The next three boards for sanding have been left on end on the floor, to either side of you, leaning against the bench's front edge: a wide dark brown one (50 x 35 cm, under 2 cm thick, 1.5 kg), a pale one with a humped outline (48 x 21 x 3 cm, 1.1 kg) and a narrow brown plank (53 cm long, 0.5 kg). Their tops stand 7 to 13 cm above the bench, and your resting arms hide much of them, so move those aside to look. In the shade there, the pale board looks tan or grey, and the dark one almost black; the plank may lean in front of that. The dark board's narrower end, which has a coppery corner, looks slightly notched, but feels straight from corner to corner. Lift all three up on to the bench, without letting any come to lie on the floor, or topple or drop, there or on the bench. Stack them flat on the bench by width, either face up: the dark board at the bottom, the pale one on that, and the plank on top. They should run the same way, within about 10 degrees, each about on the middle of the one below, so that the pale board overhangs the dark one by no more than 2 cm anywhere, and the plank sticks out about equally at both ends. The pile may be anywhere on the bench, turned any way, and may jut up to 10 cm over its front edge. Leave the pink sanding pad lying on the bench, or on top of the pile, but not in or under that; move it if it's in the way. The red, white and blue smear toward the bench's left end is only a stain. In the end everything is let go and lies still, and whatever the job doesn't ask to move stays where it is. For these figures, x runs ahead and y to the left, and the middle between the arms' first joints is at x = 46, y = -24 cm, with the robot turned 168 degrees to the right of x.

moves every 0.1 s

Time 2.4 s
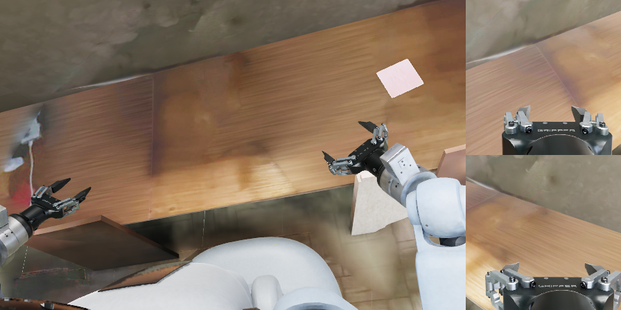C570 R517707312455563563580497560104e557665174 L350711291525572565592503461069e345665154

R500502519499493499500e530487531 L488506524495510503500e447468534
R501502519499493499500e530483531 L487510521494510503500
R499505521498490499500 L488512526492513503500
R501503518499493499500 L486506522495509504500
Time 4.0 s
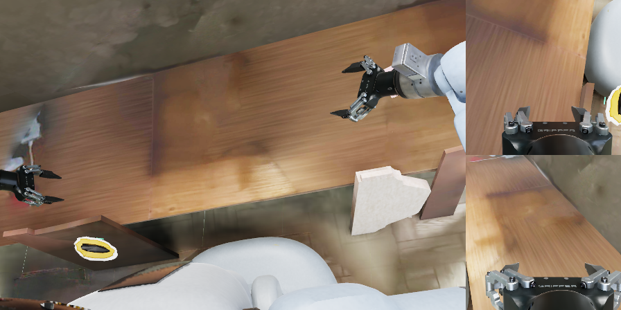C570 R517705336433571523529497596104e583642231 L330718287534594497532486406069e312634200

R501492492499489499500 L490500470492514504500
R502493498500494499500 L492500481495509503500
R501494498499494499500 L490503481496507502500
R501493492498490498500 L487507472495509503500
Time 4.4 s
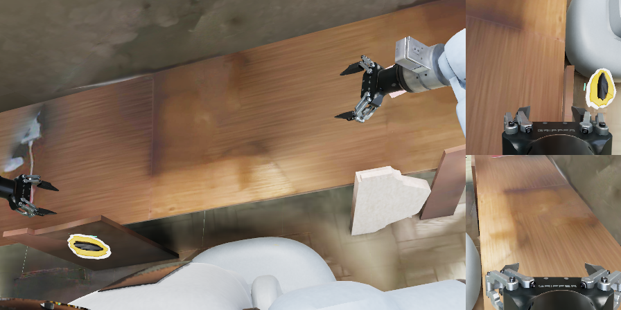C570 R518703333432572514519499598104e583642235 L327719279530595487520481404069e311631201

R501492497500493499500e501491510 L488506477495506503500
R501493498500494500500e501490508 L490512481497503502500
R503495495499492499500 L488519478498503502500
R501493496500493499500 L486520475497502502500
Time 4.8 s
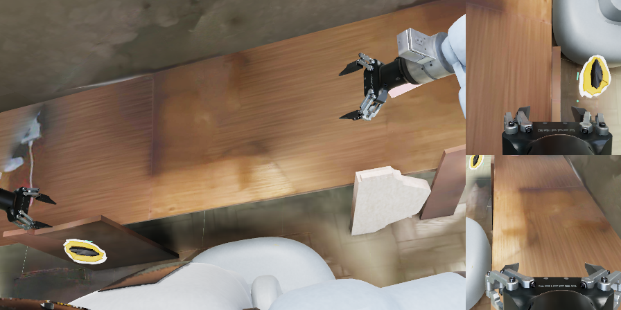C570 R519699331432573505506499600104e582641239 L321724269524595480514477404069e310626199

R500493496500493499500 L491525480
R501493494499492499500e499493511 L493528484
R500493496499493499500e500490511 L495527484
R503496498500496499500 L497516490
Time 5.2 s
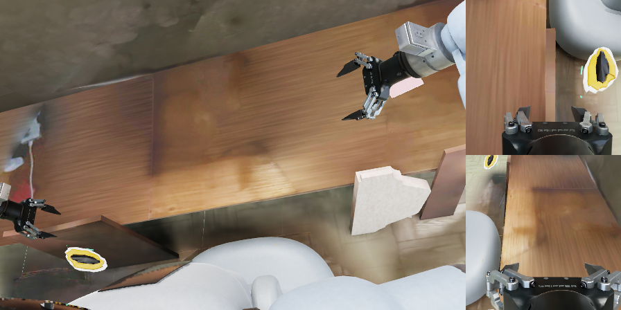C570 R519697329433574497496500600104e582639243 L318734264524595479514476404069e311626198

R501497499500496500500 L499513494
R501498497499496499500 L500515496
R500497499500497499500e501489506 L501516494
R501497498500497500500e502487504 L500513495
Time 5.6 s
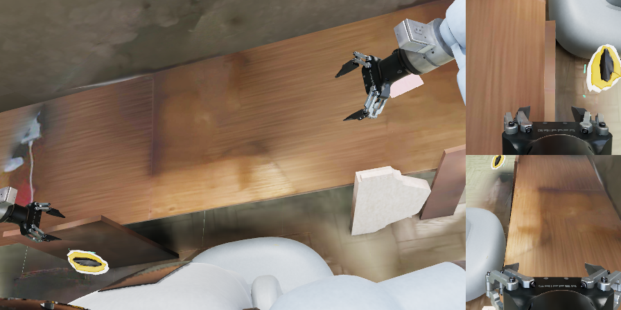C570 R519695328433574493490500600104e582637245 L318739262524595479514476404069e311628199

R502498499500498499500 L500510497
R501499499499498499500 L500508497
R500498498 L500507497
R501498499500499500500 L500507497
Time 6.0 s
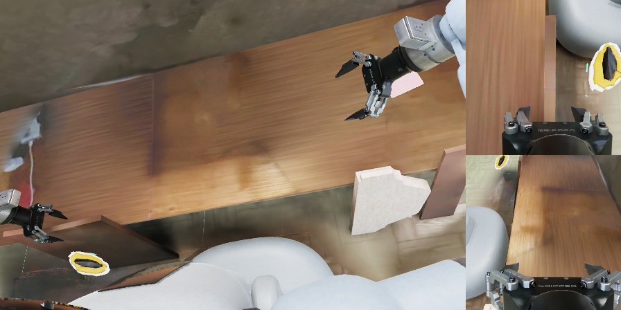C570 R519695327434575491488501599104e582635246 L318742261524595479514475404069e311629199

R501499499500498500500 L500507498
R501499499 L500506498
R502499499 L500505498
L500503498
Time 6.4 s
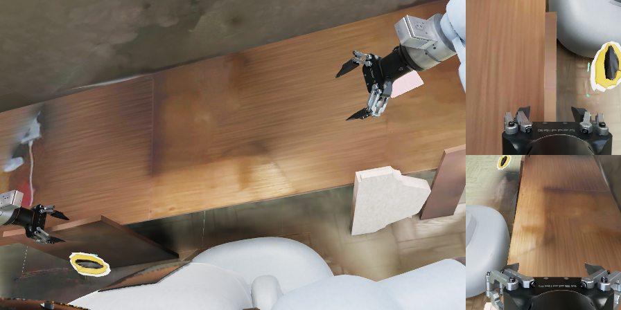C570 R519694327434575490486501599104e582633247 L318744261524595479514475404069e311629199

L500502499
hold
hold
L500501499499501501460
L499502499499501500460
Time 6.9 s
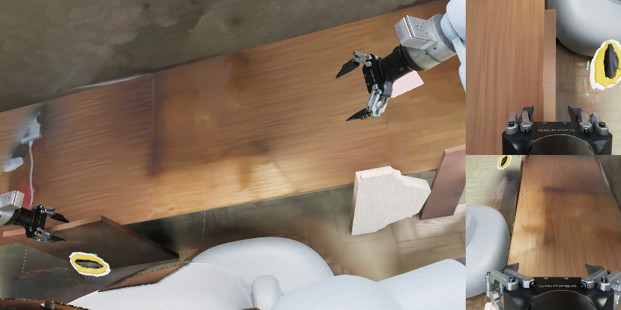C570 R520694327434575490486501599104e582633247 L318745261523595478514475404048e311629199

L500501500500500500460
L499500499500500500462
L501487490502500501474
L503474482504500501484
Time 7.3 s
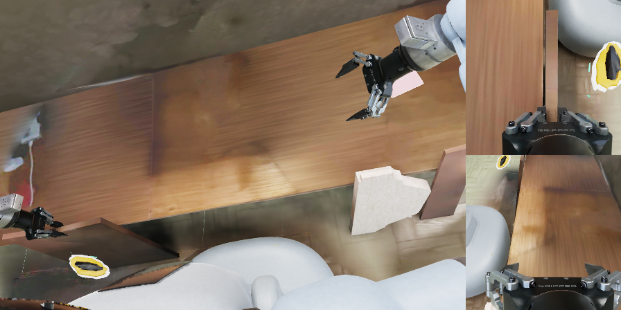C570 R520694327434575490486501599104e582633247 L318742259523595481515478404018e311625197

L505459481504501501484
L505453484504501501484
L507447489505501501490
L509443493506501501490
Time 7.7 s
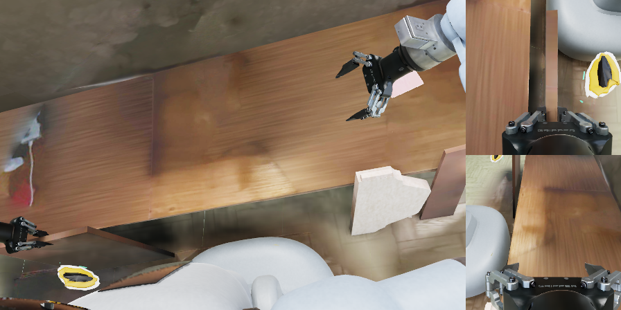C570 R520694327434575490486501599104e582633247 L321724252523597487515484402018e313604186

L508440494506501501490
L508439496506501501490
L508439497506501501490e525450477
L509439498506501501490e528452478
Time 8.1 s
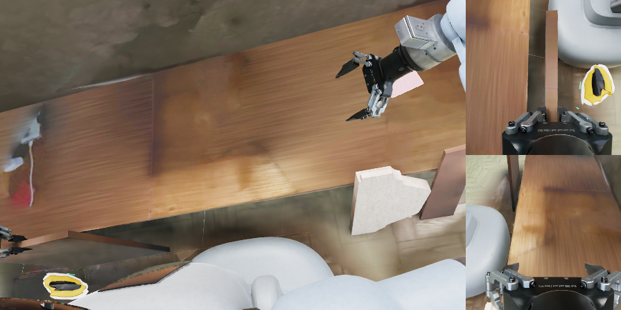C570 R520694327434575490486501599104e582633247 L325701249523597495515491402017e321585176

L510441500505501502490
L512442501504501502490
L515441505503501501490
L516441509503501501490e525471491
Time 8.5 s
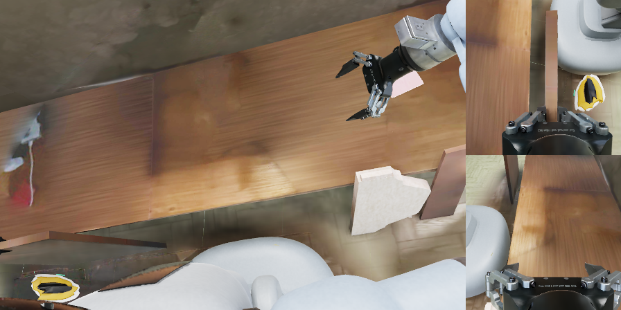C570 R520694327434575490486501599104e582633247 L331678248523597498515495401018e331573168

L516441509503501502490e528466495
L514441508502501503490
L515443506
L516443508502501501490e531470498
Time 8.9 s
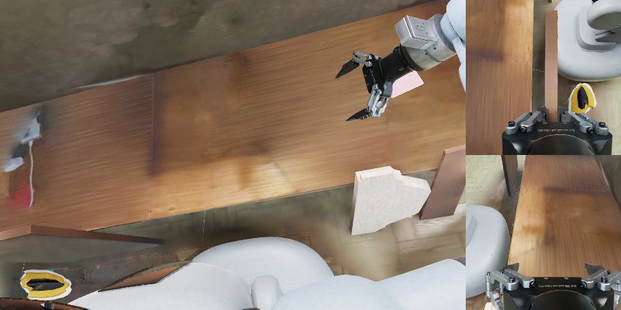C570 R520694327434575490486501599104e582633247 L338659250523597499515495401018e339564166

L518445513504502502490e534467502
L518450514503503503490
L520464516503505502490
L524475521504507501490e519479513
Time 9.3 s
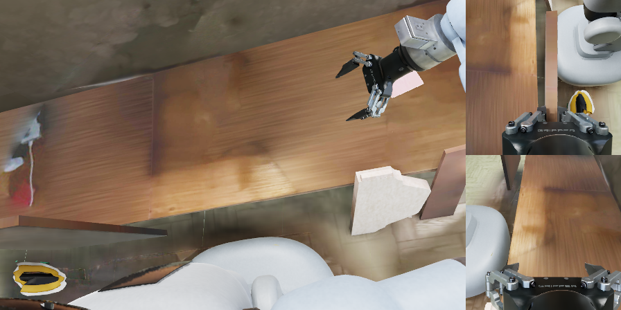C570 R520694327434575490486501599104e582633247 L347641254523597501511499401017e349554167

L524480523504507502490e522476516
L523484522503507502490
L523487522503508501490
L527486525504508500490e511486517
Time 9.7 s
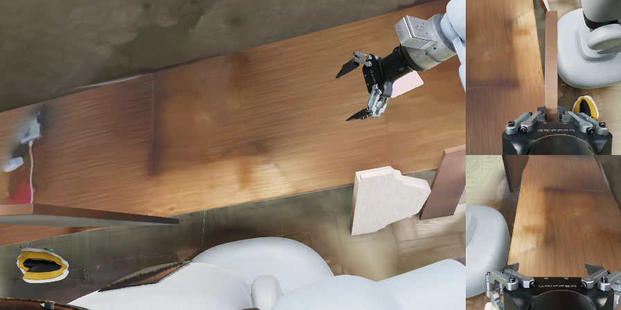C570 R519694327434575490486501599104e582633247 L360635263523597503499503400018e354547174

L517489519504506501490e516485513
L512492520503506502490
L515493525503507502490
L523491532505508500490
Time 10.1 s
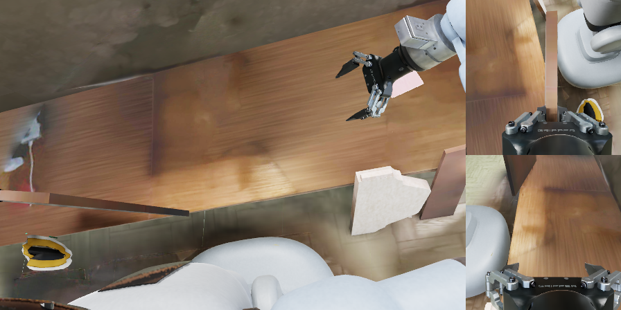C570 R519694327434575490486501599104e582633247 L367634271523597504489506401018e357543181

L515491524504505500490
L511495523503505500490e506492518
L512498528503507501490e506491525
L518496537505508500490
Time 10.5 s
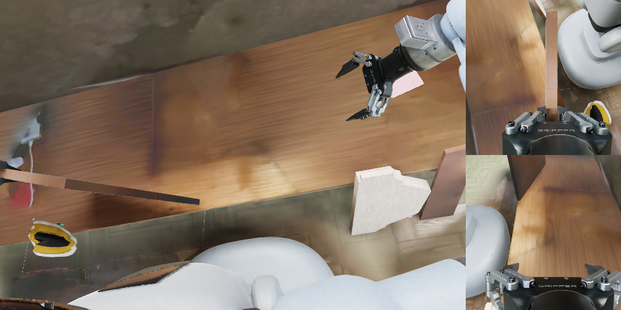C570 R519694327434575490486501599104e582633247 L374634280524597504481509402018e358540190

L512494528505505500490
L512495526504505500490
L514497530504507500490
L518497538505509499490
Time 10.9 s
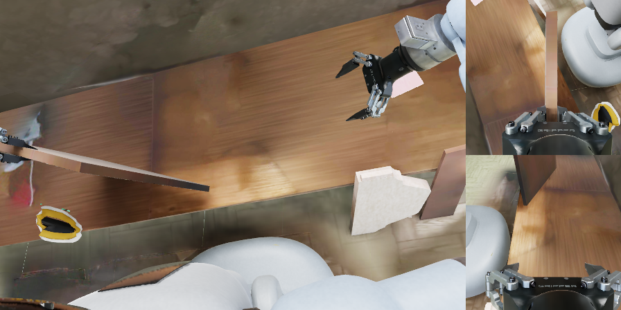C570 R519694327434575490486501599104e582633247 L378635289524597505474511404018e358539199

L512494529504506499490
L511495527504505500490
L513497532504506500490
L518497540506507499490
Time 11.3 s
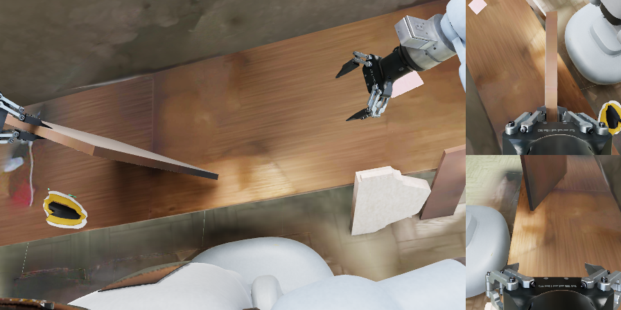C570 R519694327434575490486501599104e582633247 L385637301526596506464515408018e358539211

L513494530505504499490
L511495528505504499490
L512498533505505499490
L516497541506505498490
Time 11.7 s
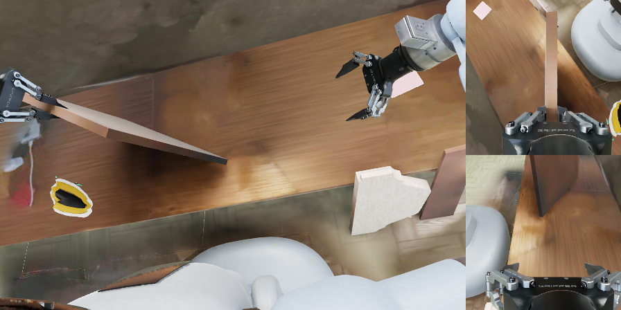C570 R519694327434575490486501599104e582633247 L389639311528596508459519411018e359540221

L512493531505503498490e495506517
L511495530506503498490e492508516
L512498534506504497490
L516497537507504496490
